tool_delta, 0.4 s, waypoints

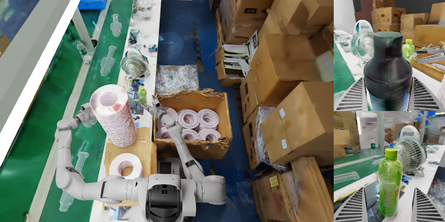R -147 1198 832, -55 27 79, 82 0 57, 104. L -420 1144 749, 59 34 73, 78 2 -63, 101. Camera 1321, 1 86 52, 100 -1 0

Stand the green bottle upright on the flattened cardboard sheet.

R526500564500501500501 L449521397502499499490
